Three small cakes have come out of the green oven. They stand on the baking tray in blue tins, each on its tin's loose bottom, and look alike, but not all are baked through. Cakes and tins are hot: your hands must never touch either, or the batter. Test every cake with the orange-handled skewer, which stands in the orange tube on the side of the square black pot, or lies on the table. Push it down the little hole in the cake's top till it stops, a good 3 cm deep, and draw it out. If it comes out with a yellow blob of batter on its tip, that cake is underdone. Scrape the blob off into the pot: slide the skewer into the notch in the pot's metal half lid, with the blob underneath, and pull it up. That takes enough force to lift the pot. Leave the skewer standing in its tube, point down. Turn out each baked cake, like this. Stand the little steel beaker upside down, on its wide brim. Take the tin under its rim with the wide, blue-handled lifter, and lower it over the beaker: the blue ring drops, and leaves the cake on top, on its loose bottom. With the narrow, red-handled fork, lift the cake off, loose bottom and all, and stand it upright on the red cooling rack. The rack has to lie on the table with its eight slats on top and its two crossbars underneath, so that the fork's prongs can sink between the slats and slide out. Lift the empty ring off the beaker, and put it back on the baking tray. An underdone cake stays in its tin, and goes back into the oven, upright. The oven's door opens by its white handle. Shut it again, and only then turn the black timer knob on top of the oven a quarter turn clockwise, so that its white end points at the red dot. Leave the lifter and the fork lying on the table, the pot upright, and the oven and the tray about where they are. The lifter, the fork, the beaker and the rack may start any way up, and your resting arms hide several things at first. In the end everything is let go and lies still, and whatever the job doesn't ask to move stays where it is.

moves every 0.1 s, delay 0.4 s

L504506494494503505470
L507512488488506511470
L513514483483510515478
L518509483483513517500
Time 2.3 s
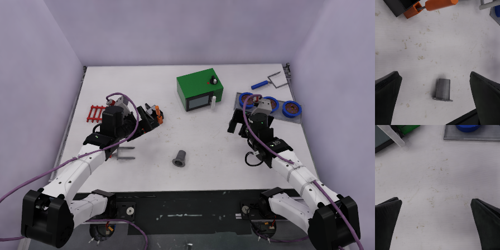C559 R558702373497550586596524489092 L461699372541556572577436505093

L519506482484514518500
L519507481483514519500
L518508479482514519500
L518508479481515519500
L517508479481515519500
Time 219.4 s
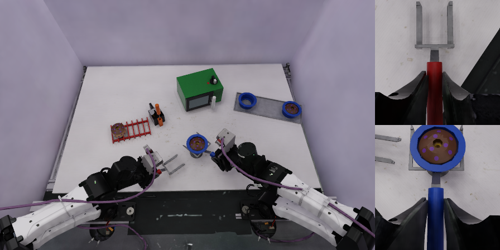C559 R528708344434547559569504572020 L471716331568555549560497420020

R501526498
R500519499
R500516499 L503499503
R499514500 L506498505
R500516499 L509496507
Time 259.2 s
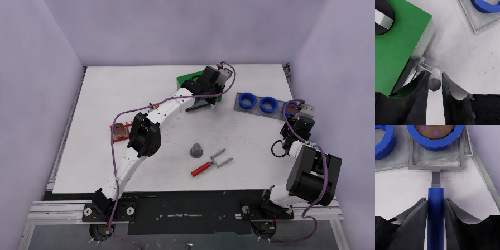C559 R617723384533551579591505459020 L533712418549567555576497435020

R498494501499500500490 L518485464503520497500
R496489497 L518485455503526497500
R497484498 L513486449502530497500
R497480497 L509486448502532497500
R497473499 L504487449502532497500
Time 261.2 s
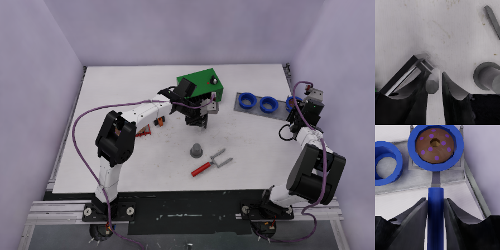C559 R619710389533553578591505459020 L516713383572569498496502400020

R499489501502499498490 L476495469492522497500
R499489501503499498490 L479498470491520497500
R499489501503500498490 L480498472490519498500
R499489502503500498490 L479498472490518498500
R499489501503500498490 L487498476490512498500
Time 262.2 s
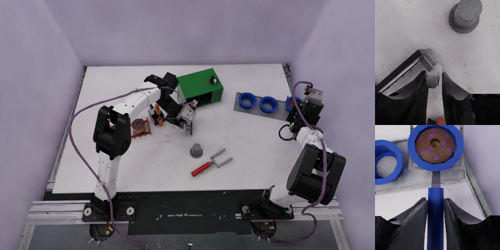C559 R619710389532553578591505459020 L498712380563571470452505412020

R500489501503500498490 L500488494491501498500
R500490501502500498490 L497481491492501497500
R500494501 L495474493494501496500
R500498501 L493471495495501496500
L491474496495501496508
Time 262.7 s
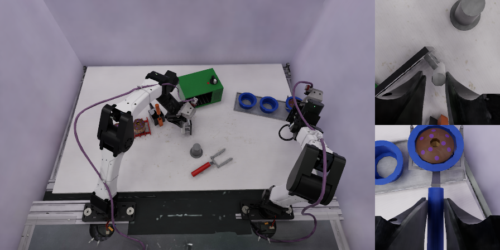C559 R619710389533553578591505459020 L497712381562571467452501412028

L490482496495501496508
L490490489492502497506
L491497486491502498500
L493499486491502498500
L493499487491502498500
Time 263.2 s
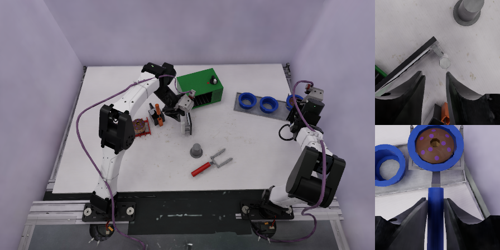C559 R619708389533551579591505459020 L495704385563571469452504412033

L493498489492501498500
L493498490493501497500
L493498489493501497500
L495498488492501497500
L498498486492501498500
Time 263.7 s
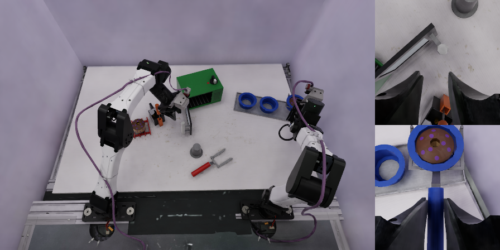C559 R619708389533551579591504459020 L491703387562571468452503413036

L500498485492501498500
L502498485492501498500
L502497485493501498500
L503497485493501497500
L503497485493501497500
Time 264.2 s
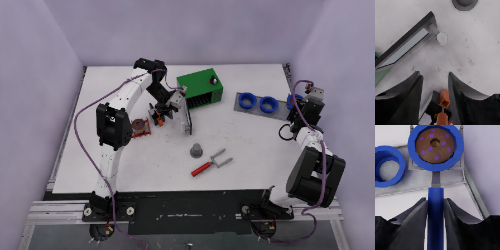C559 R619707390534551579591504459020 L488704388563571468452503412036

L502497485493501498500
L502497485493501498500
L502497485493501498500
L502497485493501498500
L503497485493501498500
L503498486493501497500
L503498489494501497500
L504498491495501497500
L503499492495500498500
L503499492495500498500
L503499493496500498500
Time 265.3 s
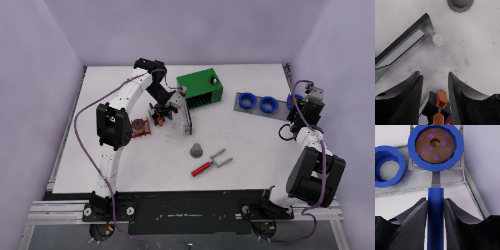C559 R619707390534551579591504459020 L487704387562570466451501413036

L503499493496500498500
L503499493496500498500
L503499493496500498500
L503499493496500498500
L503499493496500498500
L502500493496500499500
L501500494496500500500
L500501494497500500500
L500501494497500500500
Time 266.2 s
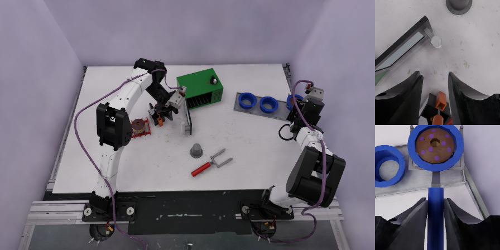C559 R619708390533551579591504459020 L488703386563569465451501413036

L500501494497500500500
L500501495
L500501495
L499501495
L499501495
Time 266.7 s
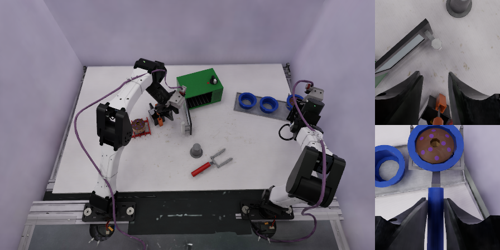C559 R619708390533551579591504459020 L488703386564568464451500413036

L499501495
L499501495
L499500495
L499500496
L500500496
L499500496
L500500496
L500500496
L500500496
L499500496
L500500496
R489493496499497501490 L500499498503500507500
R478486492497494502490 L500498501508500513500
R470477491498493502490 L498499501510500518500
R468467492501492501490 L497498501513500521500
R469465492503493500490 L495496504515500521500
R470471492502494500490 L493494507516499521500
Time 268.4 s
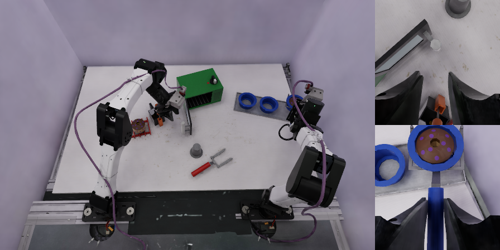C559 R618708389533552579591504459020 L488704385564568464451499413036

R467484488500494501490 L491490510518499521500
R465494486498494501490 L492486512520499521500
R465501484498494501490 L494484512518499515500
R465508483497494501490 L494483512515498510500
R465513482498494502490 L494483512512498505500
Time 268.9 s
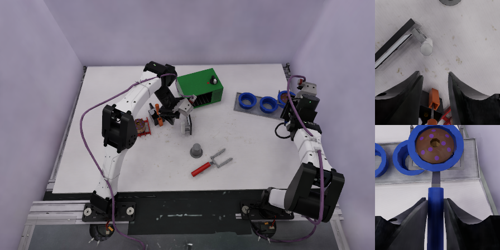C559 R606698388524552582595504469020 L488708382546582465449492414036

R464518482497494502490 L495482512511498503500
R463517485499494502490 L497481511511498502500
R462512489502495502490 L497481511511498501500
R462512490503495503490 L498482510510498501500
R463511491504495503490 L498482510510498501500
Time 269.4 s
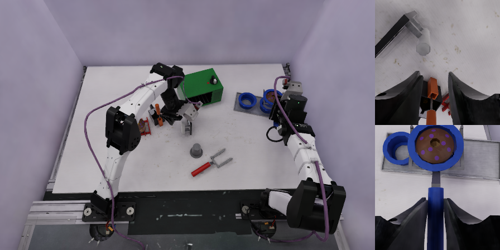C559 R592695385514551585598503483020 L487709383533590471449491415036

R464511492504495503490 L498482510510498500500
R464510492504495503490 L498482510510499500500
R463513492502495503490 L499482509510499500500
R463515492501495503490 L498482509509499501500
R464517492501496502490 L498482509509499500500
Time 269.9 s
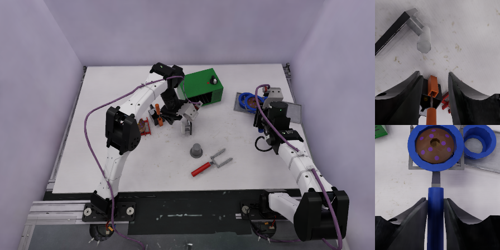C559 R575699382501552585600503497020 L487708383532591472449491414036

R464520492500496502490 L498482509509499500500
R465522492500496502490 L498483508509499501500
R465520492500496502490 L498483508509499501500
R465517492501495502490 L498483508509499501500
R465514492502495503490 L498483508509499501500
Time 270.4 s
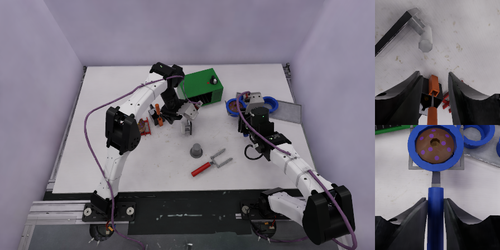C559 R556703379487551585599503513020 L487708383532591473449492414036

R467508497502495503490 L498483508509499501500
R471503500502496503490 L499484507508499500500
R480500503502499503490 L500487506507499499500
R483497509502500503490 L502493504504499499500
R485493514503501504490 L502499503
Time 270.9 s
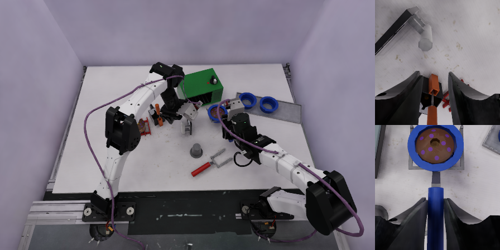C559 R541707376476552582597503526020 L486708384531591474450493414036

R486492516504501504490 L502503502
R489493515504502504490 L502504502
R491493514504502504490 L502504501
R492492515504502504490 L502504501
R493491515504502504490 L502504501
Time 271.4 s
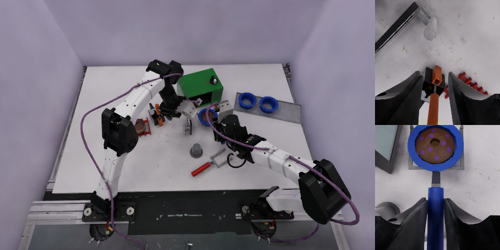C559 R533711376472555579595503532020 L486703385532592480451499413036

R494491515504502504490 L502504501
R494492515503502504490 L502504501
R496492513503502504490 L502504501
R497492511503502503490 L502504501
R498492508503501504490 L502504501
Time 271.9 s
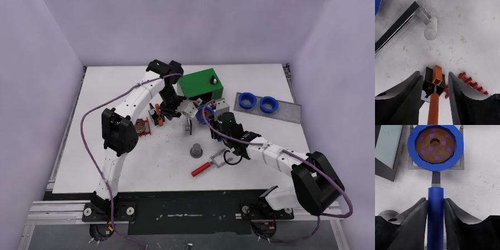C559 R530712379471554579594503533020 L486703385532593480451499413036

R498492507503501503490 L502504501
R499493507503501503490 L502504501
R498493506503501503490 L502504501
R499493506503501503490 L501504500
R499493506503502504490 L501504500
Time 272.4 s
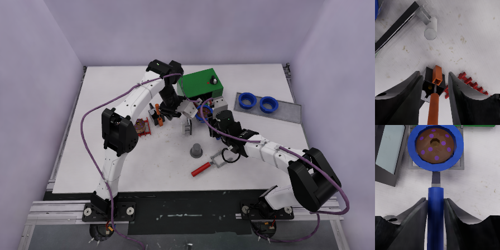C559 R529712380471554579594503533020 L486703385532593480451499413036

R499493506503502503490 L500504500
R499493506503502503490 L500504500
R500493506503502503490 L500504499
R500493507503502503490 L500504499
R500493507503502503490 L500503499
R500493506503502503490 L500504499
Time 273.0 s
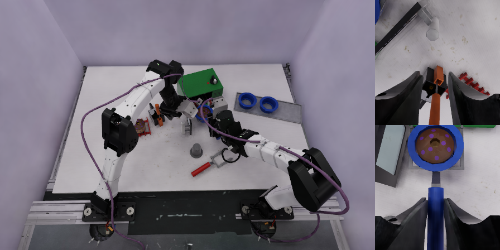C559 R529712381471554579594503533020 L486703386533593481451500413036

R500493506503502503490 L500504499
R500493506503502503490 L500504499
R500494506503502503490 L500504499
R500493506503502503490 L500504499
R500494506502502503490 L500504499
R501495505502502502490 L499503499
R501496504502502502490 L499503499
R500496504502501502490 L499503500
R500496504502501502490 L499503500
R501496504501502502490 L499503499
R500496504 L499503499
R501497504 L499503499
R501497504 L499503500
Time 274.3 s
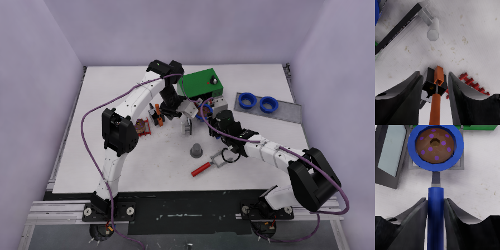C559 R528711381471553580594503533020 L487703386533593481451500413036

R501497503 L499503500
R501497503 L499503499
R501498503 L499503499
R501497503 L499503499
R501497503 L499503499
R501497503 L499503499
R501497503 L499503500
R501497503 L499503499
R500498503 L499503499
R501498503 L499503500
R501498502 L499503499
R501498502 L499503499
R499497510501501502490 L499503499
R497496517502500502490 L499503499
R495496523 L499503500
R493496524 L499503500
R491496524 L499503499
R490496525 L499503499
R490497526 L499503500
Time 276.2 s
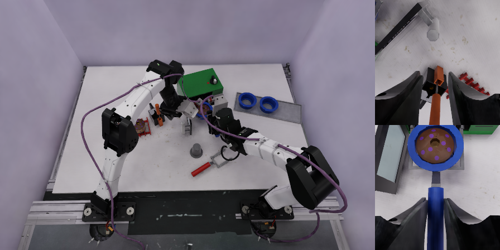C559 R528710384471552581595504531020 L487703386533593481451500413036

R491498526 L500503500
R491500525500498499490 L499503500
R492501524 L499503500
R492503522498497498490 L499503500
R495507519496497497490 L499503500
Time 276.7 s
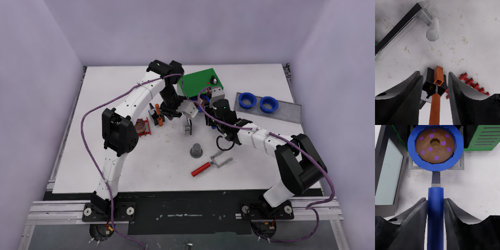C559 R525710394471551581595506530020 L487703386533593481451500413036

R495507520496497497490 L499503500
R495508520496498496490 L499503500
R494508518498498497490 L500502500
R494507517499498498490 L500502500
R498516507 L500502500
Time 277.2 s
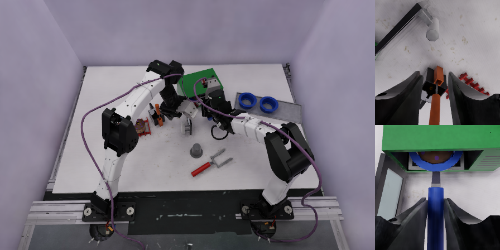C559 R522710405471551581595506530020 L487703386533593481451500413036

R502524501 L500502500
R503527497 L500502500
R503528496 L500502500
R504530494 L499502500
R504531493 L500502500
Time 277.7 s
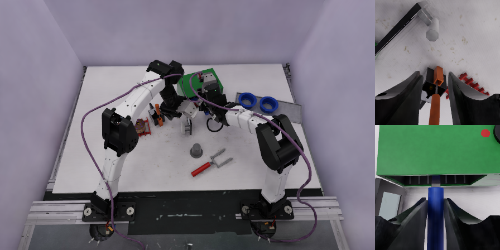C559 R519712412472552581595506530020 L487703386533593481451499413036

R505519484500498499490 L500502500
R508512473500499499490 L500502500
R511511465 L500502500
R513504462 L500502500
R512498464
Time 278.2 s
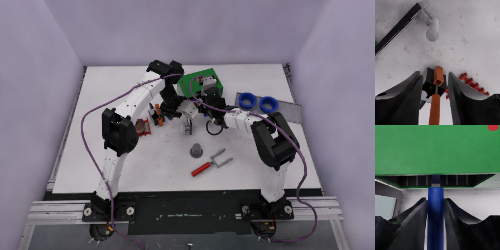C559 R518717413471549582595506530020 L487703386533593481451499413036

R512500465
R513506462
R515510460497501498490
R516509455497501498490
R518507452497501499490
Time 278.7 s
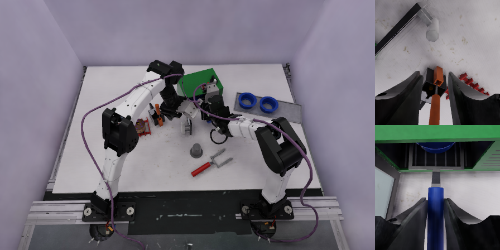C559 R522718405471549582595506530020 L487704386532593481451499413036

R522510449496502498490
R525513449496504497490
R532516455496509497490
R538518459496514497490
R548519466497521497490
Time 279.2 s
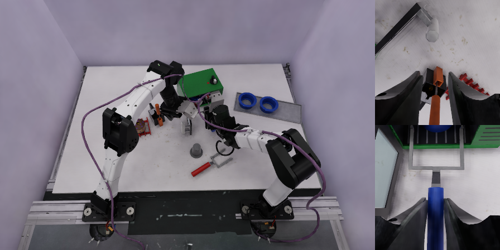C559 R526717392470548583595506531020 L487704386532593480451499413036

R555518472498525497490
R559521473498527495490
R559524474496527494490
R549525477495521494490
R545523479495520495490
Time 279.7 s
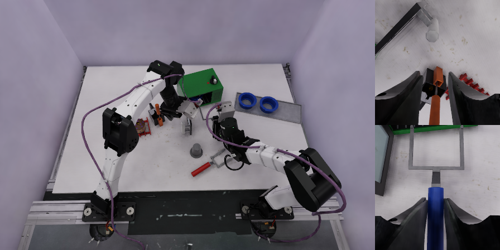C559 R535715381479544587598507519020 L487704386532593480451499413036

R541520479496518495490
R540520480496517495490
R537521482497516496490
R534524484497515496490
R529529484496512496490
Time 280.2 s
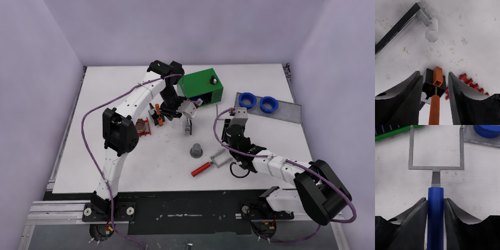C559 R548714377502539592599509494020 L486704386532593480451498413036

R524529486496509496490
R520529487495507496490
R519530487495506495490
R518530487495505495490
R518529486495505495490
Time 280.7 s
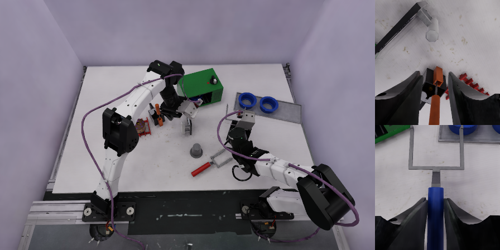C559 R554715375513537592598510482020 L487704386532593480451499413036

R517526487495504495490
R516522487495504496490
R515521487494504496490
R515521486494504495490
R515522486493503495490
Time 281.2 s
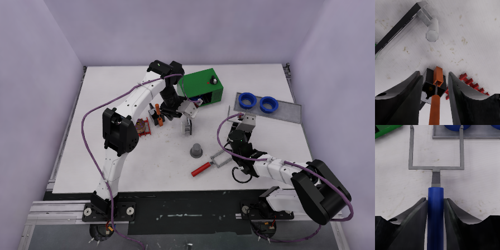C559 R555718375516536592597510479020 L487704386532593480451499413036

R515522485493503495490
R515522485493503495490
R514522485493503495490
R514522485493503494490
R515522485493503494490
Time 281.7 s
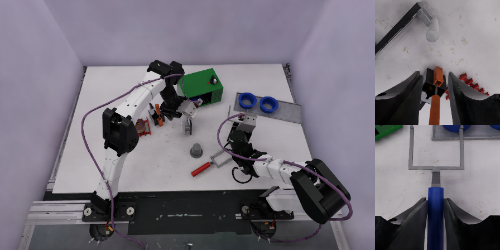C559 R555718376516535592597512478020 L487704386532593480451499413036

R515522485493503494490
R514522485493502494490
R514522485493502494490
R514522485493502494490
R514522485493502494490
R514522485493502494490
R513520487494502495490
R510514491495502496490
R507508495497502497490
R505505497497501498490
R504505497497501498490
R504505497497501498490
R503505497
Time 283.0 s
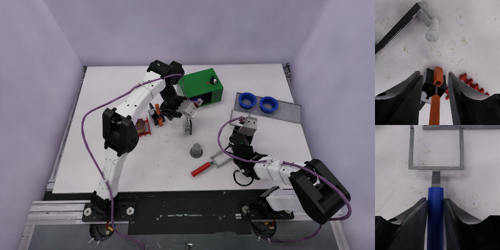C559 R558722373518538591597508477020 L487704386532593480451499413036

R502504497
R502504498
R502504498
R502504498
R502504498
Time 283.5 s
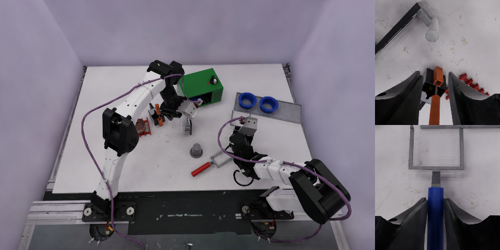C559 R558723373519538590597507476020 L487704386532593480451499413036

R502504498
R502504498
R502504498
R502503498
R502503498
R502503498
R501502499
R501502499
R501502499
R501502499
R501502499
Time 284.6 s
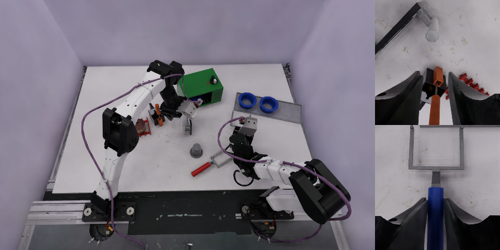C559 R559723372520539590597506476020 L487704386532593480451499413036

R501502499
hold
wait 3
L507504499501500499500
L515509497502500498500
L519513494
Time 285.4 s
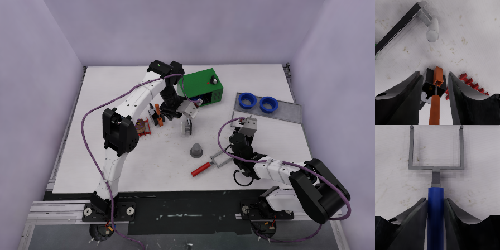C559 R559724372520540589597505476020 L487704386532593480451499413036

L520515491
L518509492503500499500
L515504494503499498500
L513500496504499498500
L512500495504499498500
L510497498503499498483
L509494501503499498483
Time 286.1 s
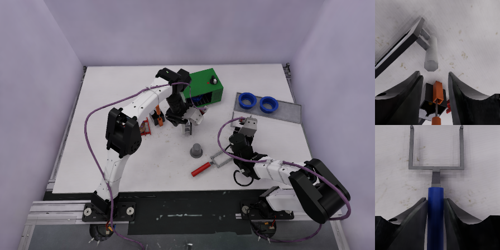C559 R559724372520540589597505476020 L492711382531593478449496414036

L506492502503499499488
L505492502502499499500
L510494502500496499500
L514496502497492498500
L520499506497489497500
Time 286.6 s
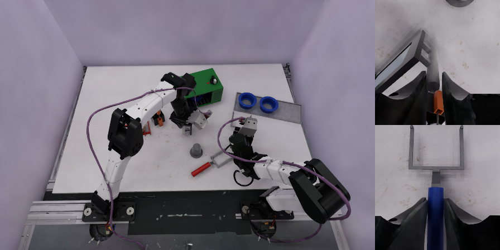C559 R559724372520540589597505476020 L496714380531593478449496414020

L524502510498488495500
L533501515499483491500
L541500520501478488500
L545500524502475486500
L547499527503473485500
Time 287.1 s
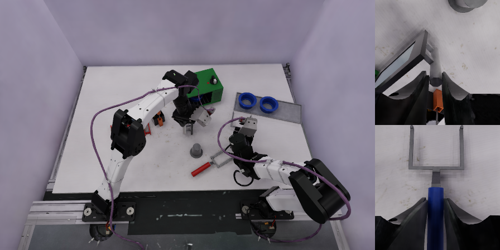C559 R559724372520540589597505476020 L498711381531593479455495411020

L545499532504473486500
L542499535505472486500
L539499538506472487500
L537499539506472487500
L533499542506472488500
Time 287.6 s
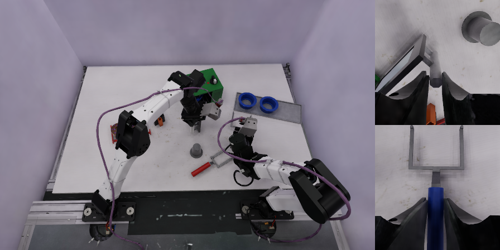C559 R559724372520540589597505476020 L509711382542590484478493403020

L531499544507472488500
L528499546507471489500
L525498548508471489500
R498502502502499501490 L522498550508471489500
R496505504504499501490 L519498551509470490500
